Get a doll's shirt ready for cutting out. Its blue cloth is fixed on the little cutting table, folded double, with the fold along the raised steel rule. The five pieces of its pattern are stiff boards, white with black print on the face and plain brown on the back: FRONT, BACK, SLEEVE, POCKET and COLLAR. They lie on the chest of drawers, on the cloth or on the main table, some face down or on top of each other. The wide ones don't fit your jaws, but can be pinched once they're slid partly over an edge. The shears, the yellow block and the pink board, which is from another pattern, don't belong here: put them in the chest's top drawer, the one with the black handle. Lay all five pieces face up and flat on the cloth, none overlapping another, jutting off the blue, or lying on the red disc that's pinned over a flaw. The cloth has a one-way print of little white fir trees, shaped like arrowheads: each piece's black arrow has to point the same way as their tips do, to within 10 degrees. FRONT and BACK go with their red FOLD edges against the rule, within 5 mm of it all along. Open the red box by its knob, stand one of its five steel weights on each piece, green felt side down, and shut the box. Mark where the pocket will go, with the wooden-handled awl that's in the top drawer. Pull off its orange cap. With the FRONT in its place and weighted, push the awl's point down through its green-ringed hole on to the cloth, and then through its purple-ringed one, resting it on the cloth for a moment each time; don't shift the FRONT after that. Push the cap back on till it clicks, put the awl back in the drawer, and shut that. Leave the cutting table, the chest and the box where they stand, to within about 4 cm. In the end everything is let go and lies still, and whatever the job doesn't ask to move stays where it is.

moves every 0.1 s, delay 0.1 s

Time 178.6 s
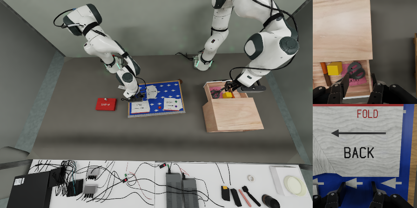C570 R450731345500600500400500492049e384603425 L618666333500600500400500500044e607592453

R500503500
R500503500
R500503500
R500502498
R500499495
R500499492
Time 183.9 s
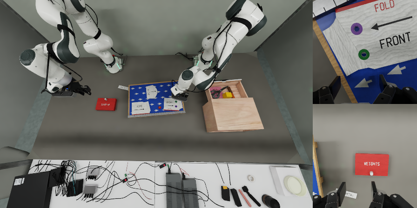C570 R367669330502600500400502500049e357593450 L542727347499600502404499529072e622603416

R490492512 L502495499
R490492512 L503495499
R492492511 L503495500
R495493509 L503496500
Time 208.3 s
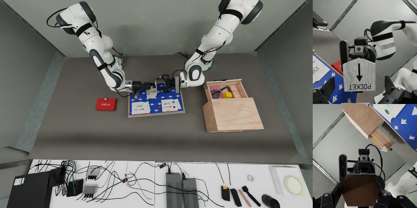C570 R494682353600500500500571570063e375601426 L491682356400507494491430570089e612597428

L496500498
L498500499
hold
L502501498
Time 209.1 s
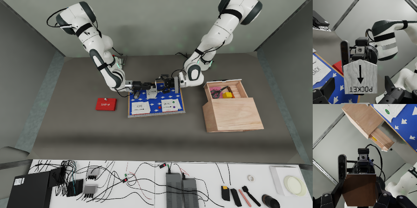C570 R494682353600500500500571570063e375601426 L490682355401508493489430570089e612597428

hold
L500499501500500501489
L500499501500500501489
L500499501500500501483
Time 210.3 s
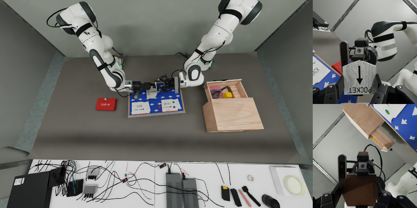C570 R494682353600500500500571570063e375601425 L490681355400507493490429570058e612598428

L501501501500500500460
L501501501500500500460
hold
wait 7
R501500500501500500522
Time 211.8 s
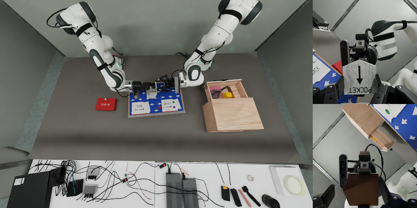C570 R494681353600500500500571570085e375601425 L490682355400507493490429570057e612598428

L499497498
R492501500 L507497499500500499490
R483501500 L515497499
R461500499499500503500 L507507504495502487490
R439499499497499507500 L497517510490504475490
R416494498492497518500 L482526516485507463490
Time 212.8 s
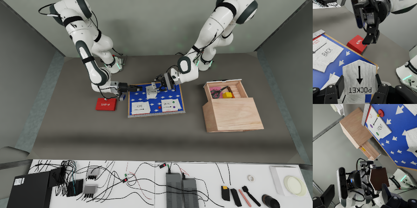C570 R465681346597524503479577560085e368596437 L485694361411546497471450582057e608597431

R397485496483495539500 L480512496492504479490
R397490494485493539500 L478515494493504481490
R398491490486491539500 L476515493493504481490
R398490486487489538500 L474514492493505482490
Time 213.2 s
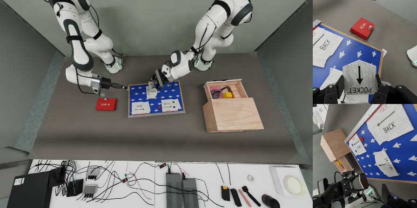C570 R435676344580560502445572542085e363593453 L480699365425566498467465588057e603598431

R399488486489488538500 L473512492493505482490
R398487486491487538500 L472510493493505482490
R397486486492486538500 L472509494494505483490
R398485486494485538500 L472508496495506483490
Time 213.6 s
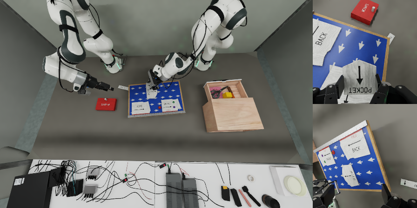C570 R406673339551586501416549524085e362593456 L475705366440580499468477592057e597601428

R399485486495485537500 L472508496495507482490
R410487486497486533500 L466513497494510476490
R420490486498487528500 L459518498494513470490
R439494489500490521500 L452523497494515466490
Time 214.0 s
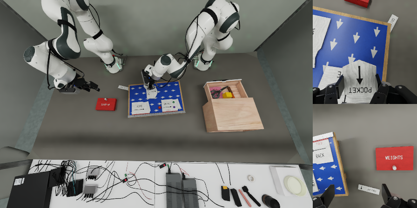C570 R379668336517598500402517508085e362593456 L470711369461592502475487596057e589606426

R453496491501492516500 L448525494495514468490
R468498494501495511500 L454522488495510476490
R477498497501497507500 L461529482494506483490
R482498499501498505500 L471534479494503488490
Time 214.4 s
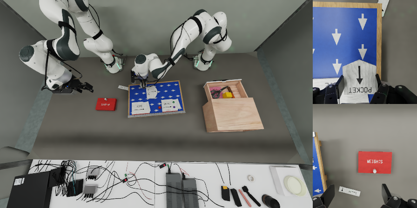C570 R369667333504600499400504501085e361593454 L461719375492600505490494599057e572621422

R484498500501499504500 L480528478494500493490
R484498500501499504500 L486519480494499497490
R484498500501499504500 L489508481494498499490
R500500500500500500500 L500500500500500500490
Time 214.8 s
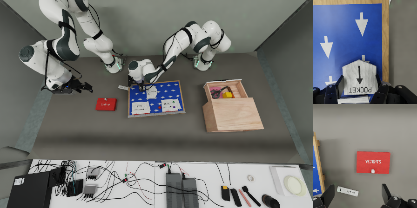C570 R368667333503600500400503500085e361593454 L457730374500600506493494600057e563634420

R500500500500500500500
R502501500
R502501500
R503501500 L498499497
R503501500 L497498494
R502501500 L495499492497499500490
R502501500 L494499490496498500490
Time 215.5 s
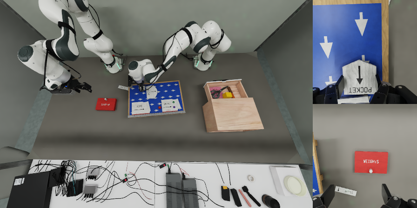C570 R367667333502600500400502500085e361593453 L457730374501600506493494600057e563634420

R502500500 L493500488495498500490
R502500500 L493501487494497500490
R502500500 L493501487494497501490
L493501487494497501490
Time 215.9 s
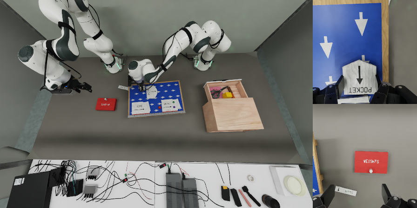C570 R367667333502600500400502500085e361593453 L457730374501600505493495600057e562634420

L493500488494497501490
L493500488494497501490
L493500488494497501490
L493500487495497501490
L493500487495497501490
L493500488495497501490
R508506502500504499500 L495500491496498501490
R515513503500507499500 L497500494498499500490
R533530509501517498500 L498500497
R549545513501525497500 L500500500500500500490
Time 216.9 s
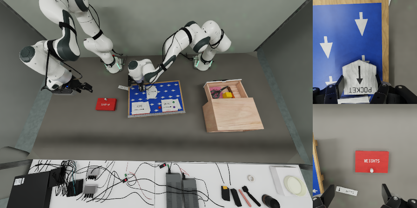C570 R369668334502600500400502503085e362593453 L457730374501600505493495600057e562634420

R560559520501532497491 L500500500500500500515
R563565526502535497491 L500500500500500500515
R559568534502538498487 L500500500500500500515
R555568539502540498500 L499499499500500500509
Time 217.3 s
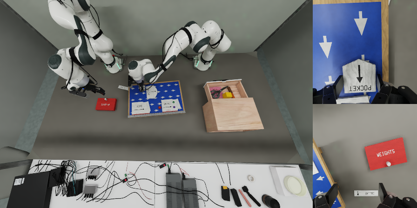C570 R386684339504600502406503533076e364593454 L457730374502600505494495600068e562634420

R548567545502542499491 L498491498
R542567549502544500500 L498485498
R534566555502545501495 L506462496499497501500
R528565558501546502500 L513439494499495501500
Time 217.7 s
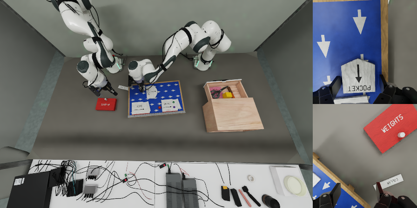C570 R402705351505600504427501568066e366593455 L457730374502600506494495600072e563633420

R518563561500546503500 L540432487499488501500
R510561563500547503500 L564435483499482500500
R500557564499547504500 L586447482499476500500
R492554564498547505500 L600458483499474499500
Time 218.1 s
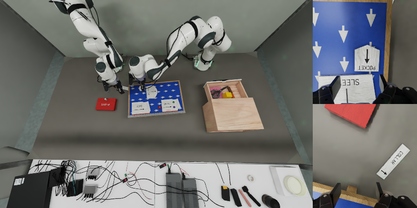C570 R410726368504600505465496594066e369593456 L465716369501600505485495599072e570624421

R482551561496546506500 L604463484498473499500
R476550559495545507500 L603466485497472500500
R476548544495534506500 L600466486497472501500
R478547530495523504500 L598466487496472501500
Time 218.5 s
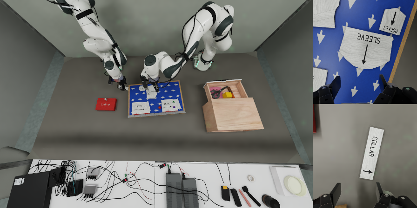C570 R409743386499600504510496599066e371593456 L493706362503600506462496592072e586608426

R483537514497513502500 L596465486496472501500
R489531505499507501500 L594465486496472502500
R494520501500504500500 L593465486496472502500
R498513499500503499500 L592466485497472503500
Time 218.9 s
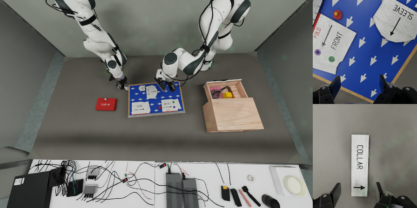C570 R404753391496600501523500597066e372594452 L521698355503600505440498580072e601598434

R499506499 L592466485497472502500
R499502499 L591466486497472502500
L591466487497472502500
R498501499 L590465487497472502500
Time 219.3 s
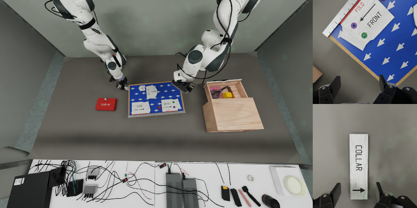C570 R404755391498600502525499597066e372594447 L549689348502600504422499563072e613593443

R497501499 L590465487497472502500
R497501500 L589465486498472501500
R497501501 L589466486498472501500
R498501502 L589466485497472500500
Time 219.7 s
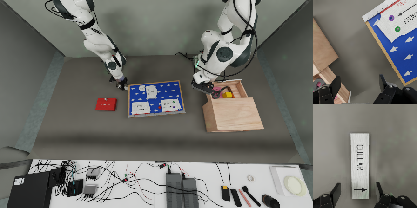C570 R404755391497600501526500597066e372594447 L576681342501600503409499541072e620591450

R498501502 L587467483497473500500
R499501502 L587466482497473499500
L577467483497476499500
L568469484497479498500
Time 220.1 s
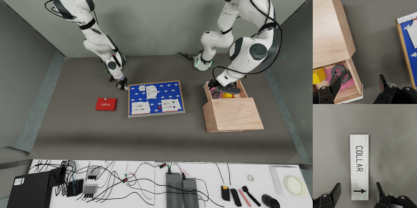C570 R404755391497600501526500597066e372594447 L602674337498600502402498518072e624591453

L549474488498484498500
L535479491498488497500
L521484493499492497500
L513488495499494497500
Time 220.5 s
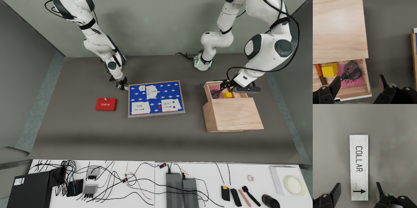C570 R404755391497600501525500597066e372594447 L616669335497600501400497505072e625591454

L509490495499495497500
L509491495499496497500
L509491495499496497500
L509491495499496497500
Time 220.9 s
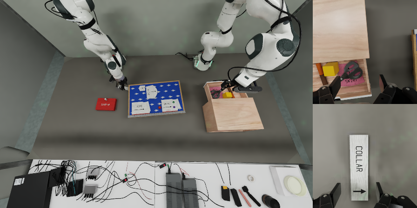C570 R404755391497600501525500597066e372594447 L616668334497600501400497503072e625591454

L509492496499497497500
L507495497499498498500
L504498498
hold
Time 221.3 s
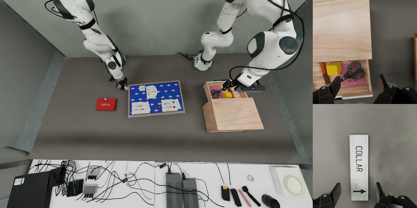C570 R404755391497600501525500597066e372594447 L618666334499600500400499500072e625591454

hold
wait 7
R499504500501500502500
R499509500501500503500
R498511500502500503500
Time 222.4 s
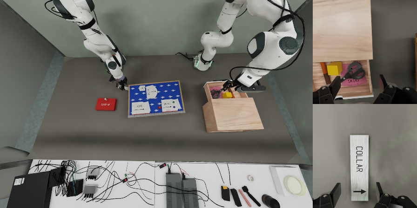C570 R404755391496600500525501597066e372594446 L619666333500600500400500500072e625591454

R500513501503501501500
R502513500503501500500
R503513500
R503513499
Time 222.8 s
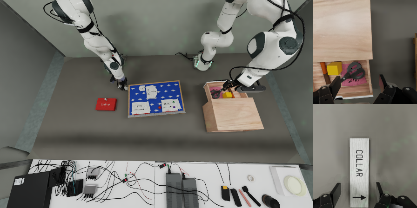C570 R402758392492600500525502597066e371595441 L618666333500600500400500500072e625591454

R502513499
R502512498
R502511498
R503508498
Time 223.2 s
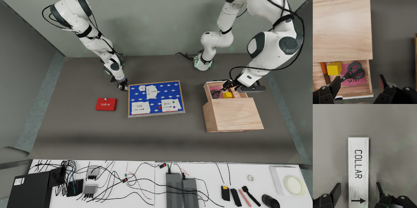C570 R402761392492600500525502597066e369596435 L618666333500600500400500500072e625591454

R503506499
R503504499
R503502499
R502502499501500500483
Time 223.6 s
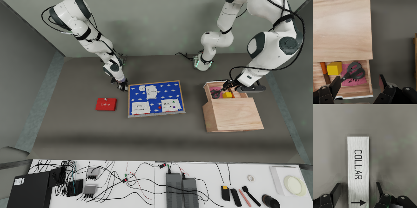C570 R402762392493600501525500597066e368597432 L618666333500600500400500500072e625591454

R502502499501500500483
R502502500501500500480e505501499
R502502500501500500495e506501500
R502501501501500500492
